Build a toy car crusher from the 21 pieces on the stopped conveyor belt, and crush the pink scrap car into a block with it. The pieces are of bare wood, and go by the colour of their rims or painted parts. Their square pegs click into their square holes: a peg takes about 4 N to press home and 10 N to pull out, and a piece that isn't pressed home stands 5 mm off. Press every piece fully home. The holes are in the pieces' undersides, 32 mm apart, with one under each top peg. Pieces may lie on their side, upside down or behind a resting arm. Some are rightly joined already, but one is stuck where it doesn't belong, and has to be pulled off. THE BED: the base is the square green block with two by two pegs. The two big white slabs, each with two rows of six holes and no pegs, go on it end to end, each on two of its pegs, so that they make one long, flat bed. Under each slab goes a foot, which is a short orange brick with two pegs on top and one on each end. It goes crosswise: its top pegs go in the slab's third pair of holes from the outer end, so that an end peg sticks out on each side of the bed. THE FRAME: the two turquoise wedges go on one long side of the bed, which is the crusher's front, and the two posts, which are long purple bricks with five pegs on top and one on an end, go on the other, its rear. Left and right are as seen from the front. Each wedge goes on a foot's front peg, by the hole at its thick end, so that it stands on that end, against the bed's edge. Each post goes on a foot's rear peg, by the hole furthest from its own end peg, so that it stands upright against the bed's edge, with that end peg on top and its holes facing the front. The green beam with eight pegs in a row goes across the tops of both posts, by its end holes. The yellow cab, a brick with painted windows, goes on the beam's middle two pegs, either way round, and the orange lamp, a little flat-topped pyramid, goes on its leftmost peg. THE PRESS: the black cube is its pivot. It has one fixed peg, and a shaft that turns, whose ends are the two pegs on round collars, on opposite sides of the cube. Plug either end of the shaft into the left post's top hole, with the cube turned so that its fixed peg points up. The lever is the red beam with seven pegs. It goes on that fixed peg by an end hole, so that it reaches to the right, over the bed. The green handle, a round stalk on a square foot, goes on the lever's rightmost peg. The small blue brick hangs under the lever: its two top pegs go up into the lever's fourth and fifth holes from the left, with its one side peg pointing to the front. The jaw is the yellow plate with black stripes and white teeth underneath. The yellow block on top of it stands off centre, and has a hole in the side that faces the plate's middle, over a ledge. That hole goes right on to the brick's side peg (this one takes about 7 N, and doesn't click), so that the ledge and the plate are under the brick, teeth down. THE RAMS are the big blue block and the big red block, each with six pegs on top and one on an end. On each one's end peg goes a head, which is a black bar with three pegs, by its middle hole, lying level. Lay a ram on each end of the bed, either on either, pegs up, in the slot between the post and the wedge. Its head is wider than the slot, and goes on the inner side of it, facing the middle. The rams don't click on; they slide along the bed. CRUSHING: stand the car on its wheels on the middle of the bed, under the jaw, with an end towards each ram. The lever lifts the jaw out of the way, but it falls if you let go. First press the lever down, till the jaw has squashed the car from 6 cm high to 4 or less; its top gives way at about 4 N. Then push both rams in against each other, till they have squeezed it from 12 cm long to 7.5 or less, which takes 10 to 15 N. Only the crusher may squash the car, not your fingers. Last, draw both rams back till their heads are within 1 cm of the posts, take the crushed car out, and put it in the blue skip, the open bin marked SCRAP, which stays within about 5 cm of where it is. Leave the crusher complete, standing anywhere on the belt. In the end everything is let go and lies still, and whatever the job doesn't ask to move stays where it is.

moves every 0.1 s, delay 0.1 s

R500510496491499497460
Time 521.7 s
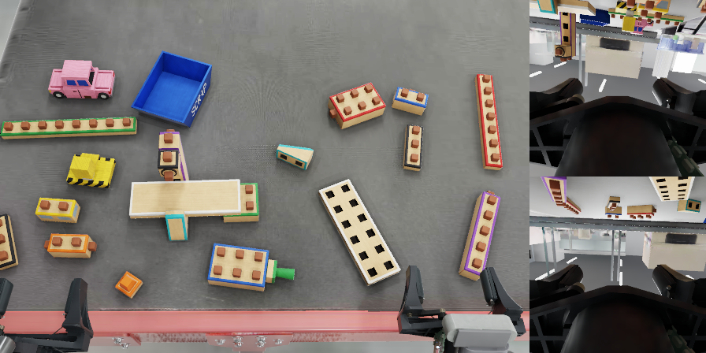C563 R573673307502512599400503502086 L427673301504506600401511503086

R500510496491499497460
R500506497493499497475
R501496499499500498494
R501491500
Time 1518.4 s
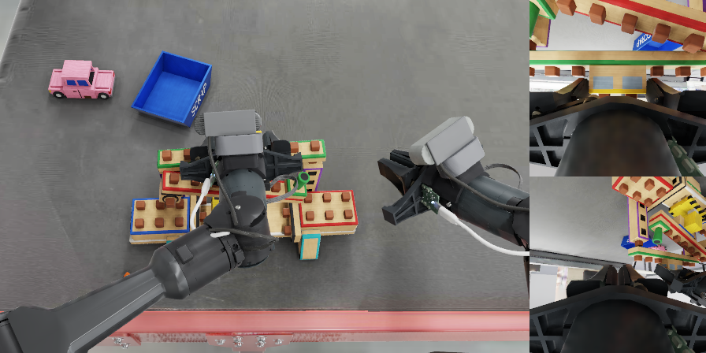C563 R547651338448556565421498439000 L495660351496553585400503493063

L496514497498497503490
L497513497497498502490
L497514496497499502490
L498514495497499502490
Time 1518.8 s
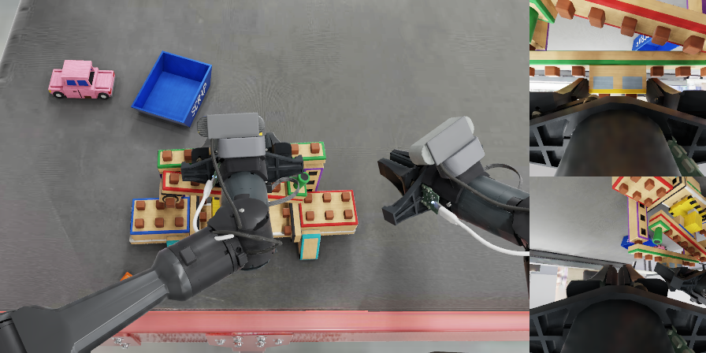C563 R547651338448556565421498439000 L495661351495552585400501493063

L499514494497500502490
L499515494497500502490
L501515494
L502514494498500501490
L498513495499498502490
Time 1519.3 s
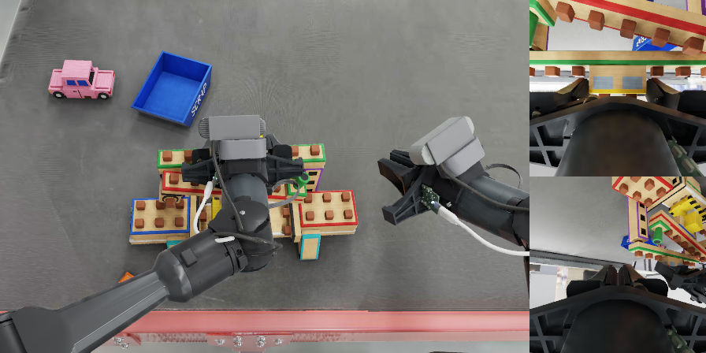C563 R547651338448556565421498439000 L495661350495552585400500494063

L495512496500497502490
L493512497500497503490
L496512496501498502490
L499511496501498502490
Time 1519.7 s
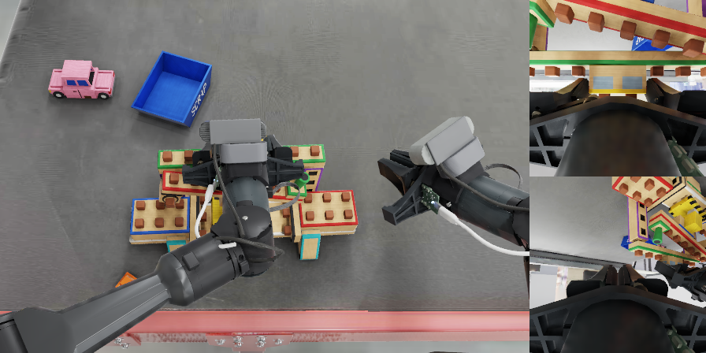C563 R547651338448556565421498439000 L495662350494549587400499494063

L497510497501498502490
L495509497501498502490
L496510497500498502490
L496509497
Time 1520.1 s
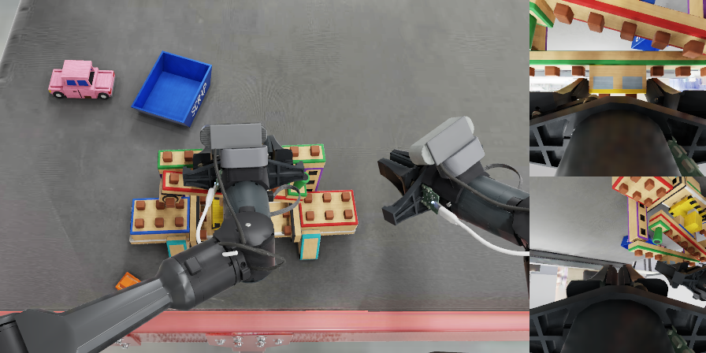C563 R547651338448556565421498439000 L495661350494547588400499494063

L496510498499498502490
L496510498498498502490
L496510497498498502490
L496509498498498502490
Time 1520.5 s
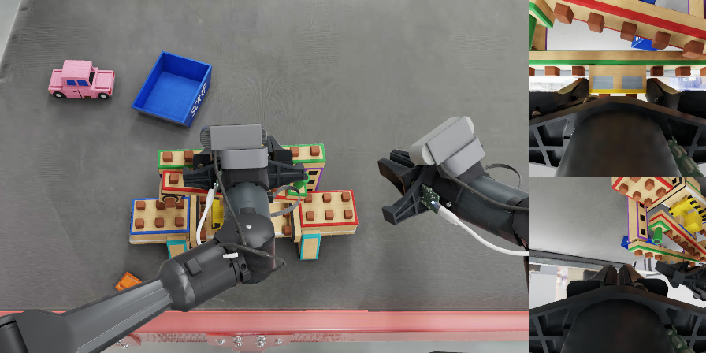C563 R547651338448556565421498439000 L495662350494546588400499493063

L496509498498498502490
L496510497498498502490
L496510498498498502490
L496510498498498502490
L496509498498498502490
L496510498498498502490
L496510498498498502490
L496519495495498502490
L497530493492498501490
L497538491489497500490
L497546489487496500490
L498553486484495499490
L499558484483495499490
L498557484484495499490
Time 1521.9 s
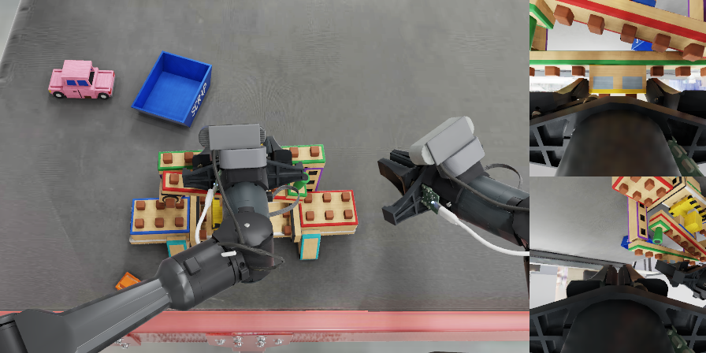C563 R547651338448556565421498439000 L495662350494548588400500494063

L498556484485494498490
L495556486486495504490
L491556487487495509490
L492555487487495508490
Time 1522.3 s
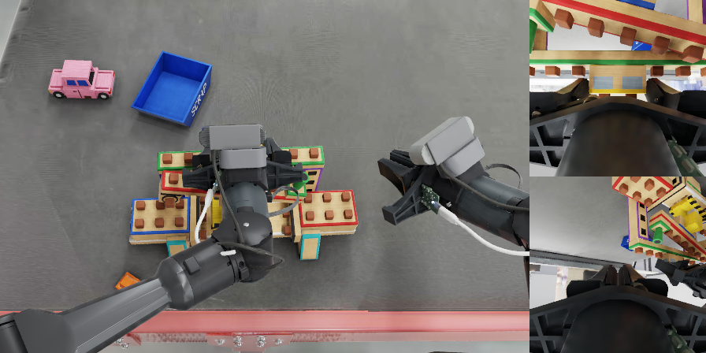C563 R547651338448556565421498439000 L495663350494548588400499494063

L492555487486495507490
L495542490490497505490
L498528493494498502490
L498518495497498502490
L497507498501498502490
L497504499501499502490
L497500499502499502490
L497501499
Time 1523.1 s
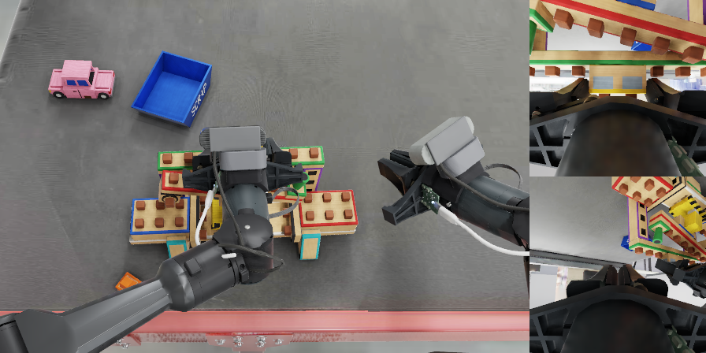C563 R547651338448556565421498439000 L495663350494547588400499494063

L497502499
L497501499
L497501499
L497501499
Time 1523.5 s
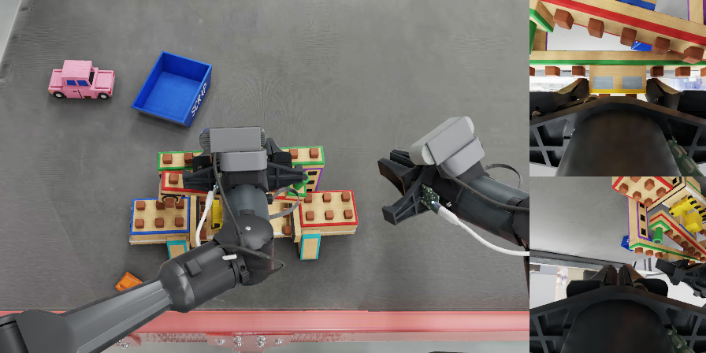C563 R547651338448556565421498439000 L495663350494546588400499494063

L497502499
L497502500
L497501500
L497501500
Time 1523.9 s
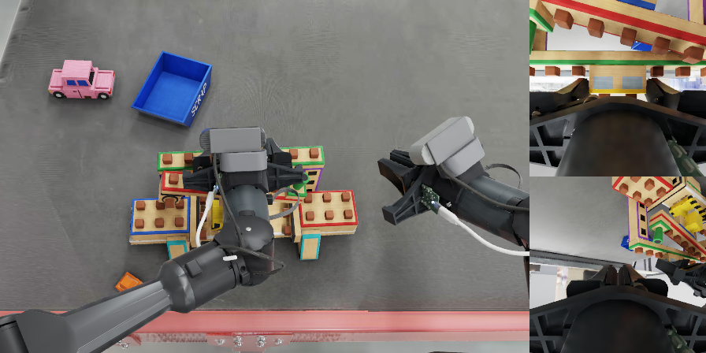C563 R547651338448556565421498439000 L495663350494546588400499494063

L497502500
L497501500
L497501500
L497501500
L497501500500499502516
L497501500500499502516
L498501500500499501513
L496501501
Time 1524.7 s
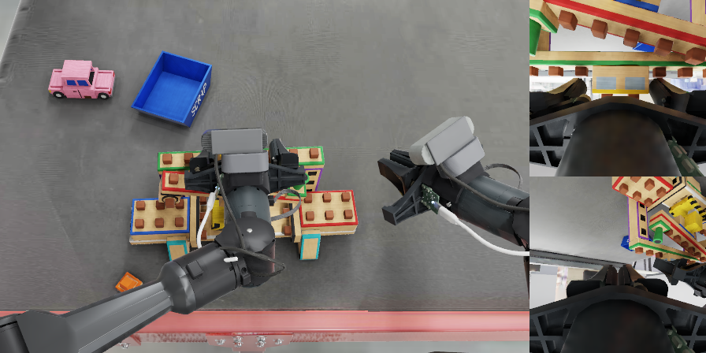C563 R547651338448556565421498439000 L496663349495546589400500494077

L495501502
L495501502
L495501501
L495501501
L495501502
L495501502
L495501502
L495501501
L495501501
L495501502
L495501501
L495499498
L494497494
L494493487
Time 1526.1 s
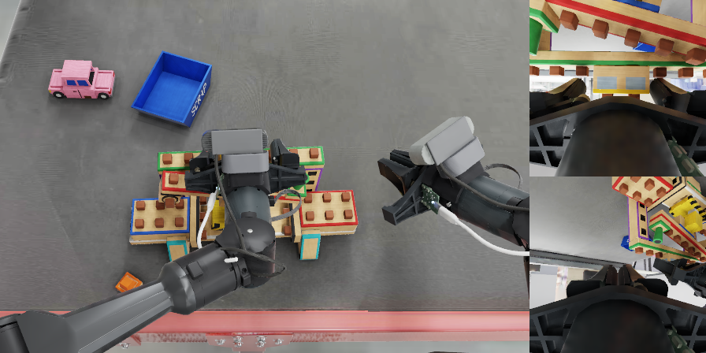C563 R547651338448556565421498439000 L496663349495546589400500494078

L492490481
L490486478500500504500
L489484477500502505500
L487486482500506510500
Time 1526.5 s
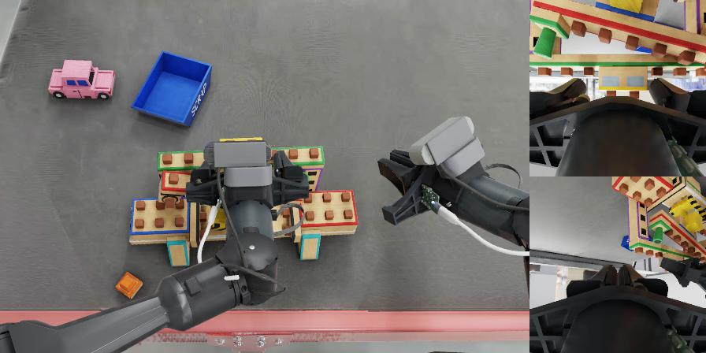C563 R547651338448556565421498439000 L497661343497547588400499496078

L486490487500510514500
L485494491501512516500
L488495492501514515500
L490496493501514515500
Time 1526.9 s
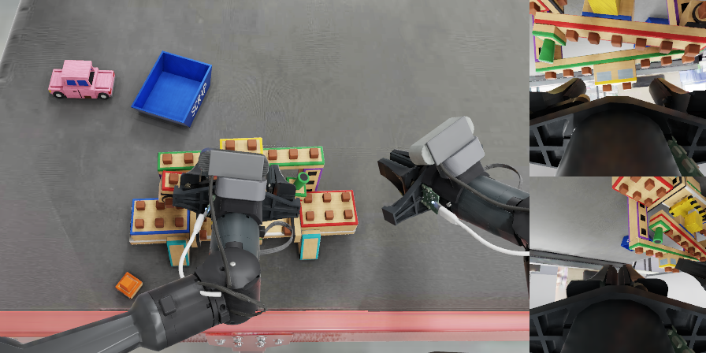C563 R547651338448556565421498439000 L494659338501547588401487507078

L490496494502514514500
L489498495502514514500
L488499496502514513500
L488499497503513512500
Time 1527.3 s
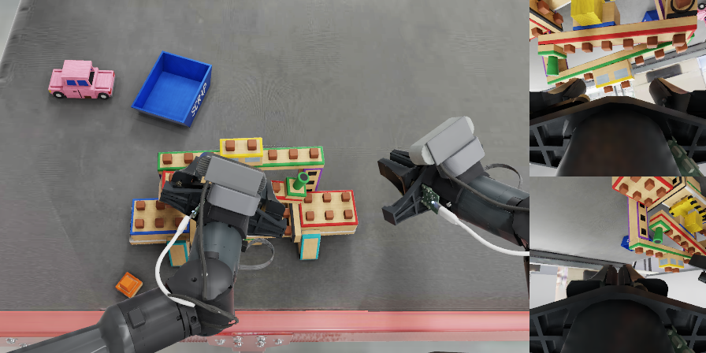C563 R547651338448556565421498439000 L492658335509547588406474524078

L489499497503513512500
L489500497503512511478
L488500497504512510478
L488501497504512509489
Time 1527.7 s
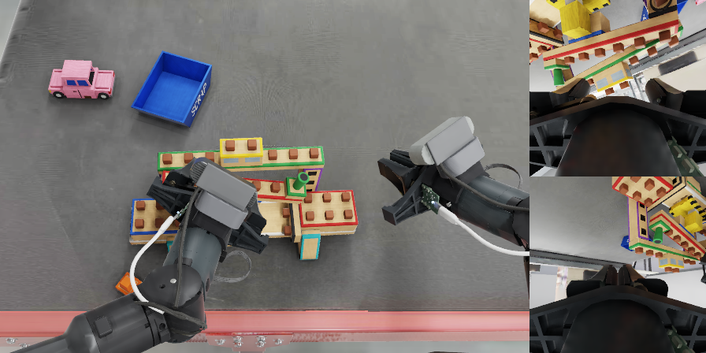C563 R547651338448556565421498439000 L488658333517547586415462538057

L488501498504512509500
L488501498504511508500
L487502499504510507500
L487503499504510505500
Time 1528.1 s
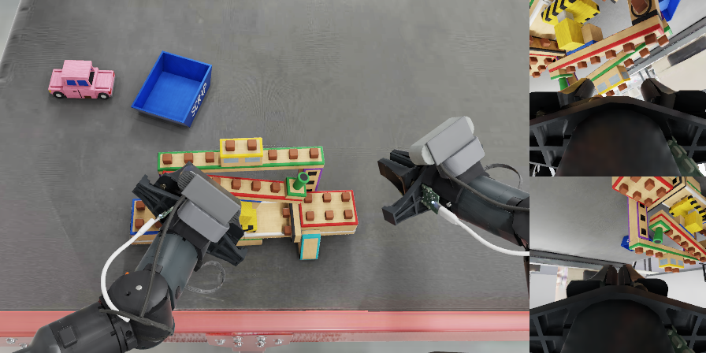C563 R547651338448556565421498439000 L485658331524546586423455545057

L486503500504509503500
L485504501503508501500
L484504501503507499500
L482505502501505496500
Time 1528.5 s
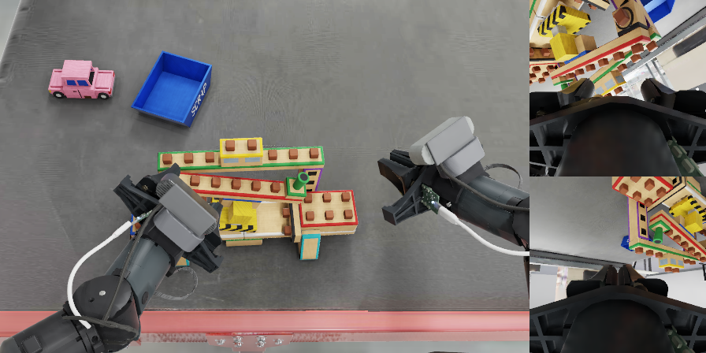C563 R547651338448556565421498439000 L479659330531542585428452550057

L480505503500504493500
L476508504498501489500
L474511504496500486500
L473519501493499485500
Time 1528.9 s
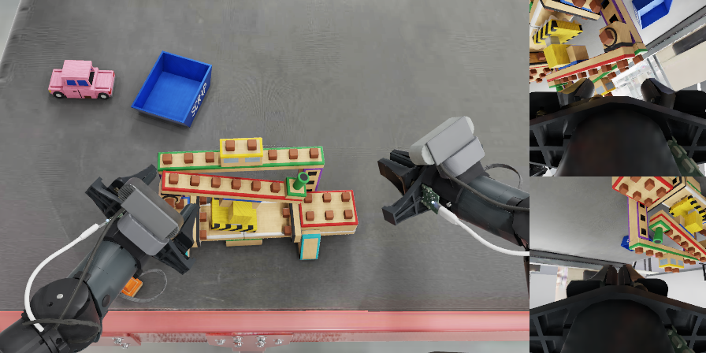C563 R547651338448556565421498439000 L471660331536539585426456551057

L473525498491498485500
L484519498492499489500
L487522495491498490500
L487526493490498491500
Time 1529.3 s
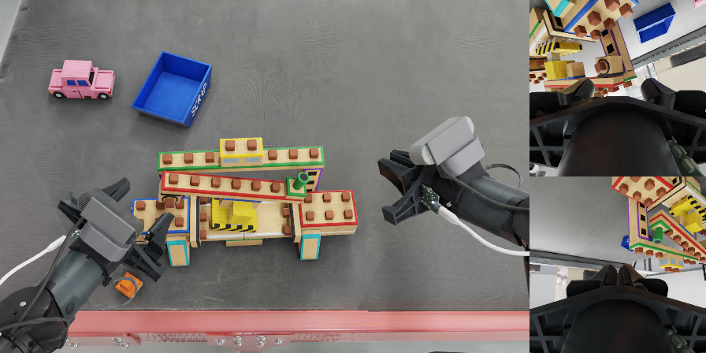C563 R547651338448556565421498439000 L462668329539539583421467552057

L485530492488497491500
L486534490487497492500
L487535488487497492500
L487537487486496492500
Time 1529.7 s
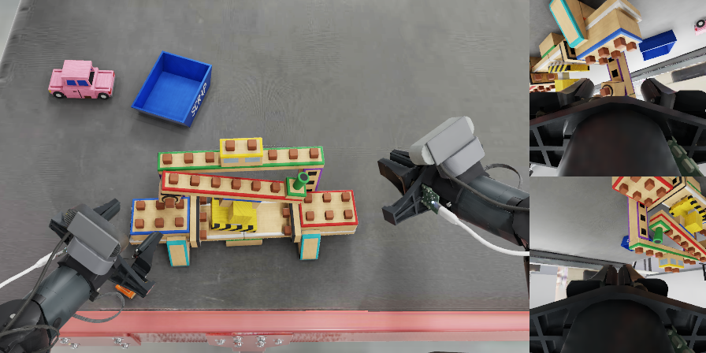C563 R547651338448556565421498439000 L457678324540546580420475554057

L491526492489496492500
L493525491489496493500
L493526490489495493500
L493528489488495493500
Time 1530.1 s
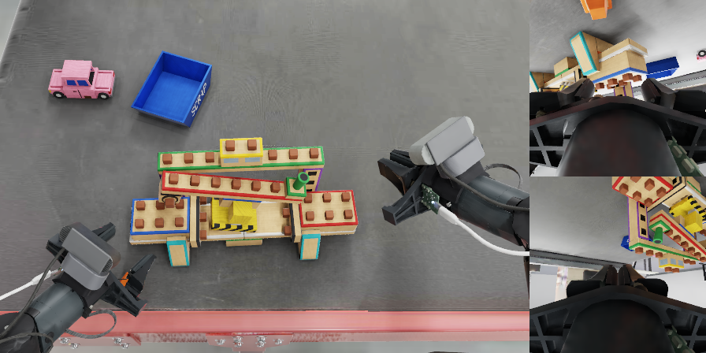C563 R547651338448556565421498439000 L453689318540554574419484556057

L494524491489495493500
L497514496492495494500
L498512497493495494500
L498512498493495494500
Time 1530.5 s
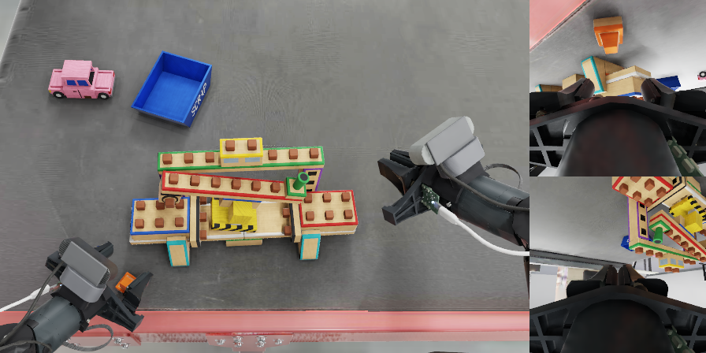C563 R547651338448556565421498439000 L452695314540559571418488556057

L497513497493495494500
L498511498493495494500
L499510499494495494500
L499509499494495494500
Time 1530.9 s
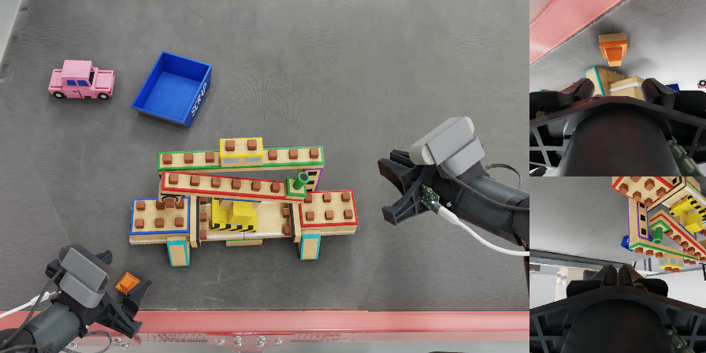C563 R547651338448556565421498439000 L451698312539561569418490556057

L499510499494495494500
L499509499493495493500
L499507501494495494500
L500505502495495494500
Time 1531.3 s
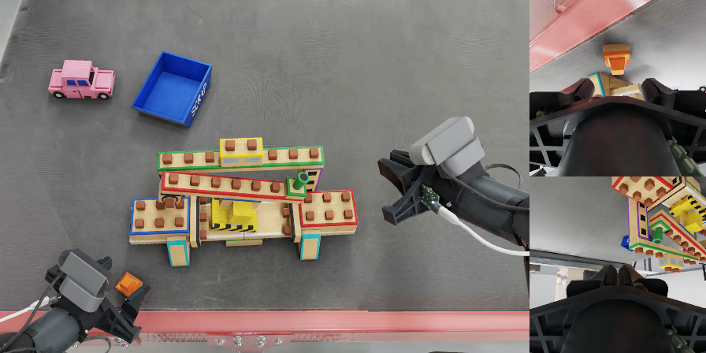C563 R547651338448556565421498439000 L450701310539563567418492556057

L501504503495495494500
L501504504496495494500
L501503504496495494500
L501503504496495494500
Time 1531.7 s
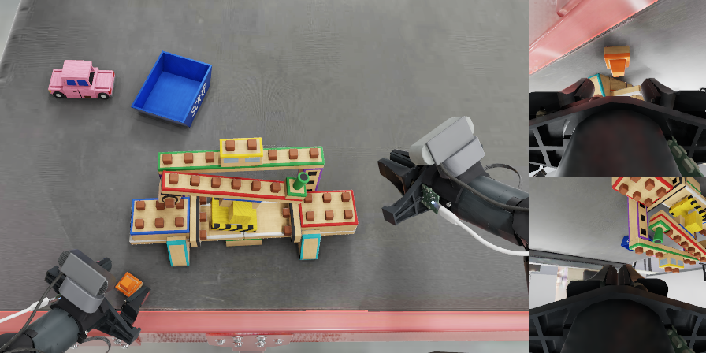C563 R547651338448556565421498439000 L450701310539563567418492556057

L501503504496495494500
L501503504496495494500
L501503504496495494500
L501503504496495494500
L501503504496495494500
L501503504496495494500
L501503504496495494500
L501503504496495494500
L501501504497496494500
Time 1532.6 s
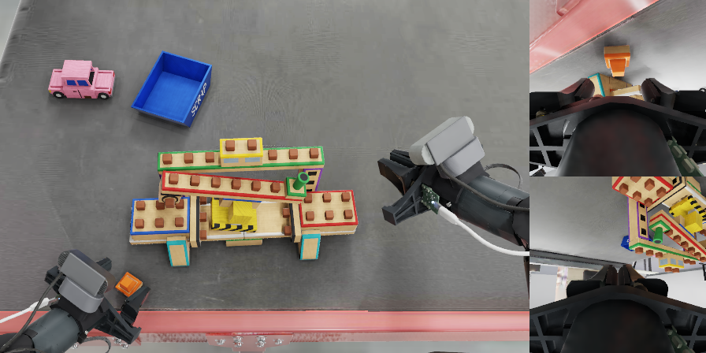C563 R547651338448556565421498439000 L450701310539563567417493555057

L501501503497496495500
L501499503498497496500
L501499502499498497500
L501498502499498497500
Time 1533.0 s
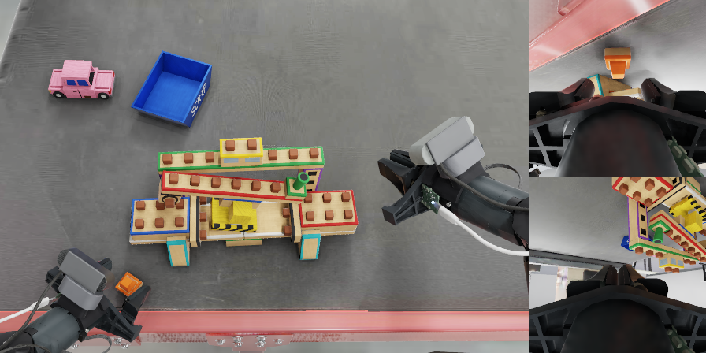C563 R547651338448556565421498439000 L450702311539564566416496554057

L501498502500498497500
L501498503500498497500
L501498502499498497500
L501499502499498497500
L501499502499498497500
L501499502
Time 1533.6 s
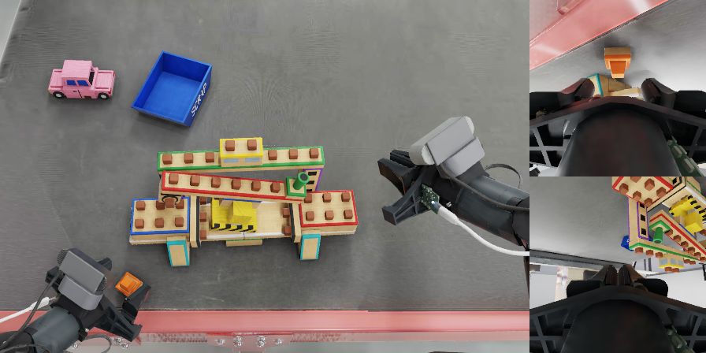C563 R547651338448556565421498439000 L450702311539563567416496554057

L501499502499498497500
L502500502500498497500
L504502503500499496500
L506505507502498494500
L508505509503498493500
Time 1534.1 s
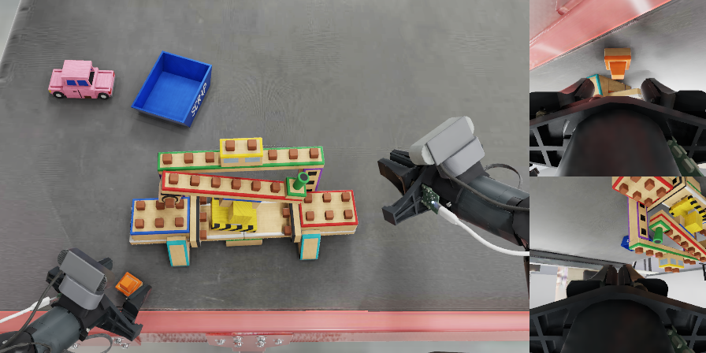C563 R547651338448556565421498439000 L450703311540563567416497554057

L508503511504498492500
L508499509503499493500
L507498507503499494500
L507499506504499494500
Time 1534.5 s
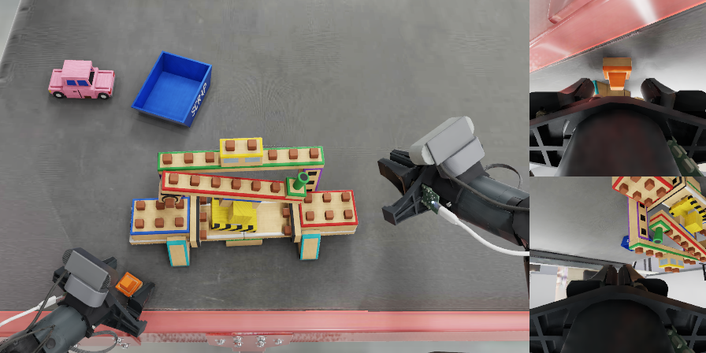C563 R547651338448556565421498439000 L451707313540562568414499552057

L507500506504500495500
L507499506504500495500
L507497506505500495500
L507495505504500494500
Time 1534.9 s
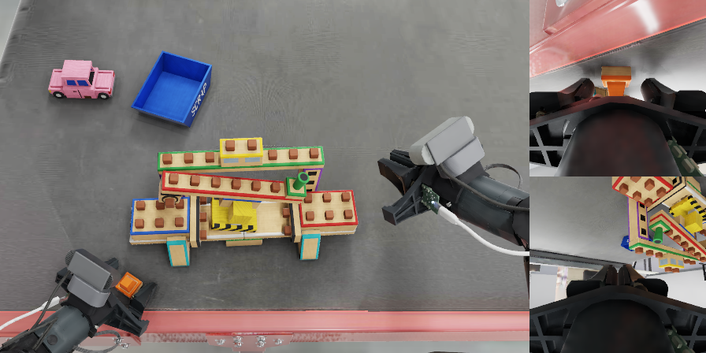C563 R547651338448556565421498439000 L451709314540562568414499551057

L507492505505500495500
L507490505504500495500
L506490504504500495500
L506490504504500495500
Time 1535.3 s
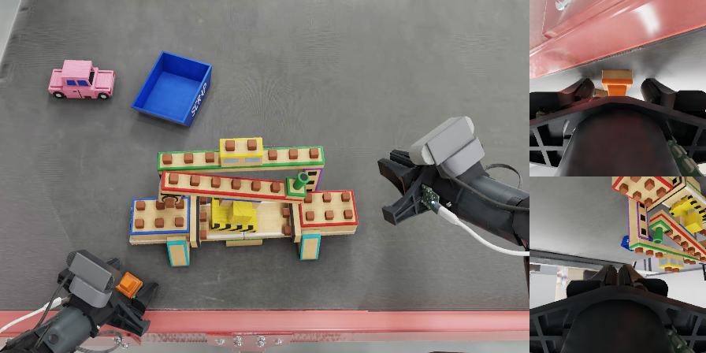C563 R547651338448556565421498439000 L451710314540561568414499551057

L506490504504500495500
L506490504504500495500
L506491504504500495500
L506490504504500495500
L506490504504501495500
L506490504504501495500
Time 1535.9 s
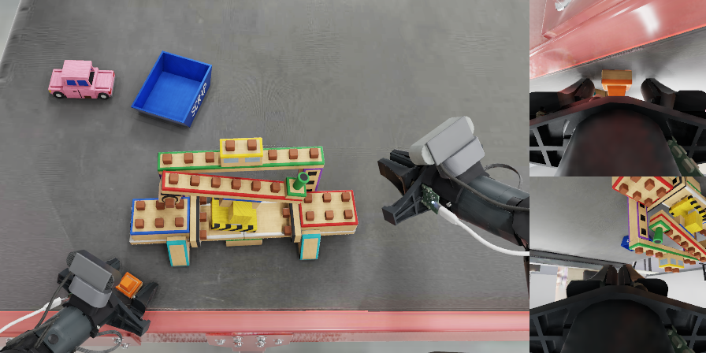C563 R547651338448556565421498439000 L451710314540561568414499551057

L506490504504501495500
L506490504504500495500
L506490504504500495500
L506490504504500495460
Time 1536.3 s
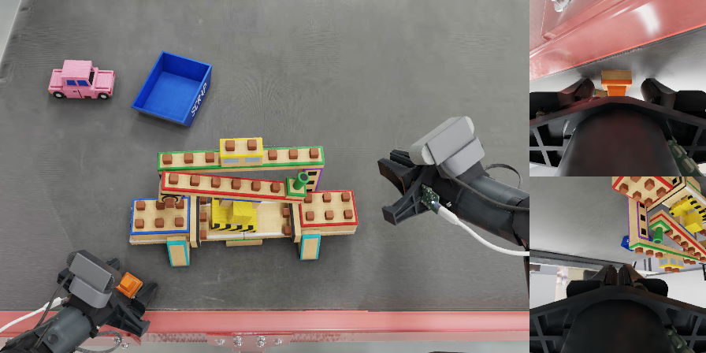C563 R547651338448556565421498439000 L451710314540561568414498552057

L507490504503500495460
L506490504503500494460
L506490504503500495470
L506490504504500495470
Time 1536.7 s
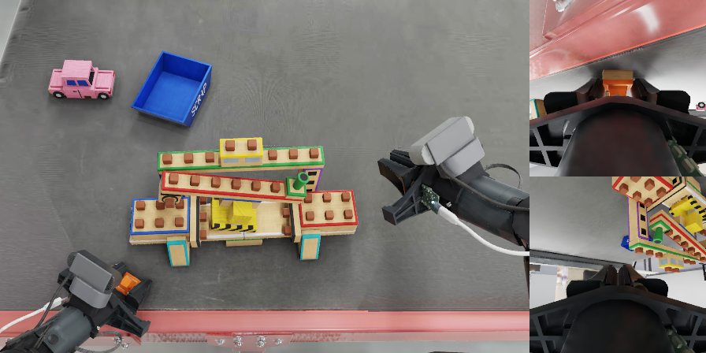C563 R547651338448556565421498439000 L451710314540561568415499552031

L506490504504500495470
L506490504504500495490
L506490504504500495490
L506490504504500495490
L506490504504500495490
L506490504504500495490
L506490504504500495490
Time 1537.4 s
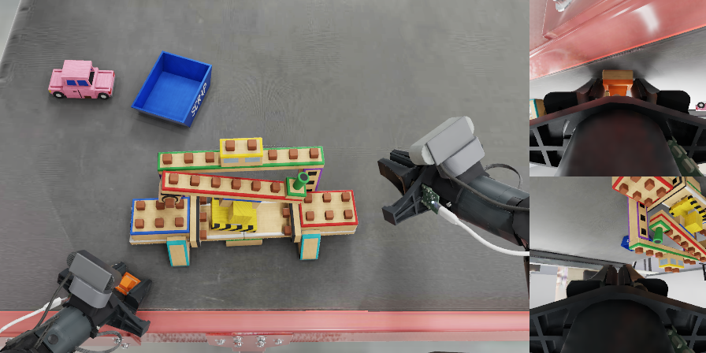C563 R547651338448556565421498439000 L451710314540561568414499551031

L505491504503500496490
L504494503502500497490
L502496502
L501496502
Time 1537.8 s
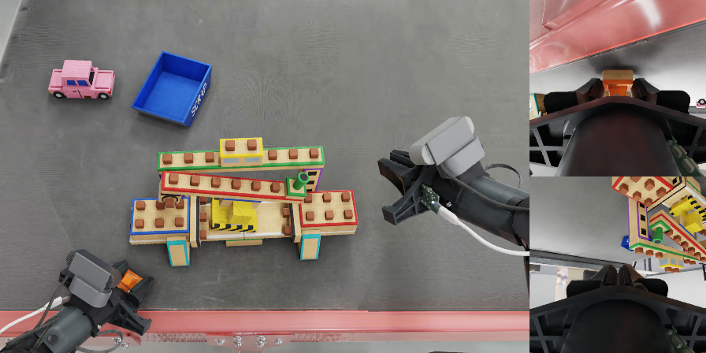C563 R547651338448556565421498439000 L452709314542558570414500552031

L501497502
L501497502
L501497501
L501497501
L501497502
L501497502
L501497501
L501497501
L501497502
L501497502
L498494503503499501490
L495492505505498503490
L489487508507495506490
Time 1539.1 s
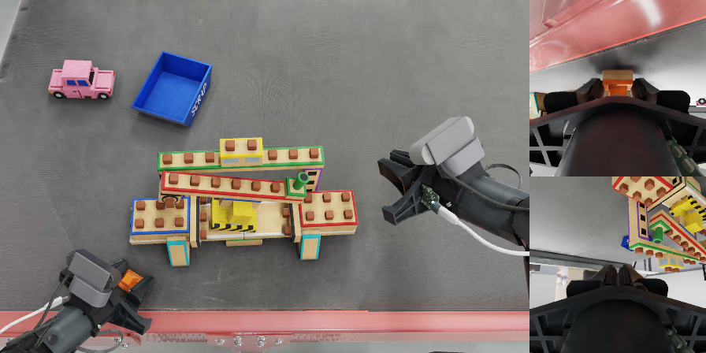C563 R547651338448556565421498439000 L452708315541557571414499551031

L485484509509493508490
L482478509509491509490
L481473509508490509490
L487467508505491505490
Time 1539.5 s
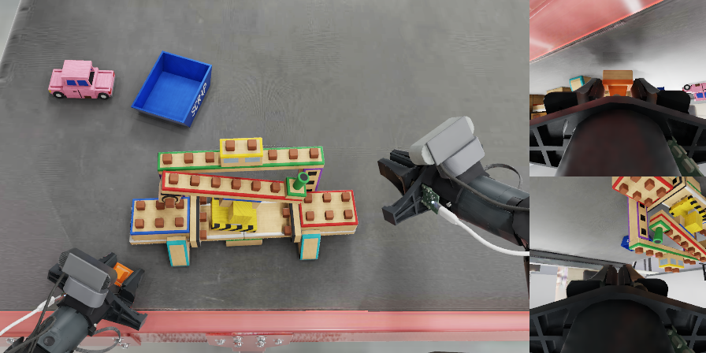C563 R547651338448556565421498439000 L447704316531555577411488545031

L494462508503492500490
L503459509501494495490
L508458510500495493490
L507469507500497494490
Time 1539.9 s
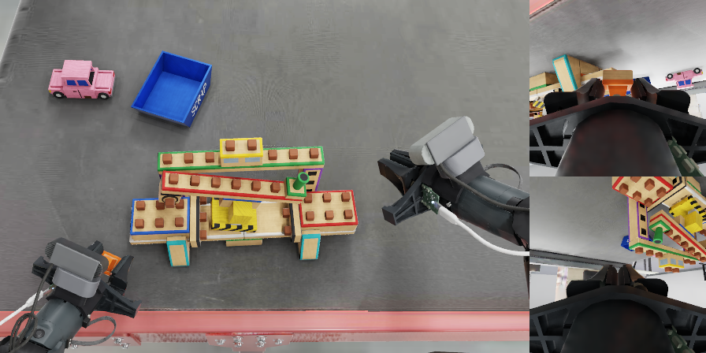C563 R547651338448556565421498439000 L445693319524554581408486536031

L504481504501498497490
L502490502
L502491503
L502490503503500500490
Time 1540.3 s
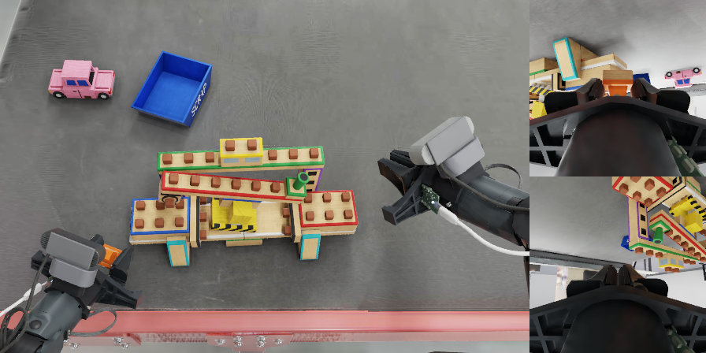C563 R547651338448556565421498439000 L446690319524555580407491534031

L501492503
L501493502
L501493502
L501494502
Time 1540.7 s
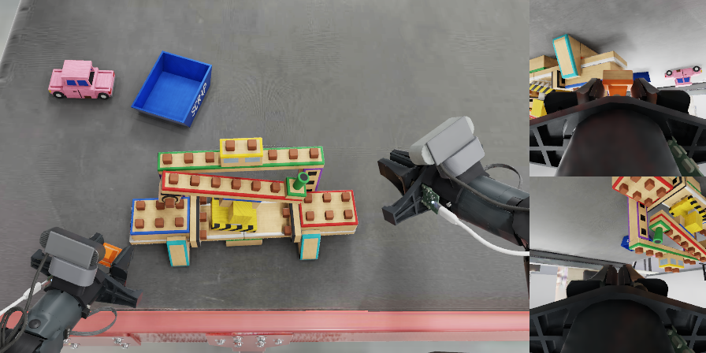C563 R547651338448556565421498439000 L446689320524554580407491534031

L501494502
L501493502
L501493503
L501494502
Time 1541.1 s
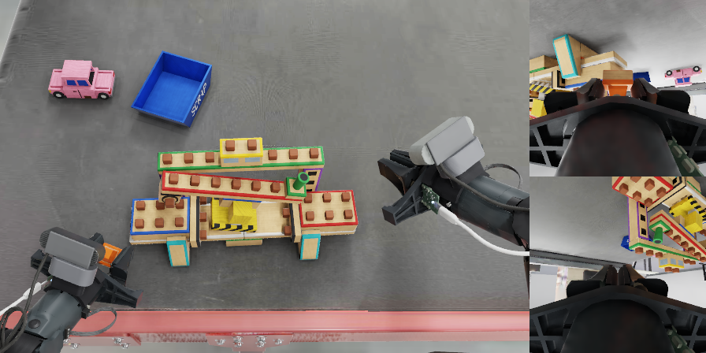C563 R547651338448556565421498439000 L446689320524554580407491534031

L501494502
L501494502
L501494502
L501494502
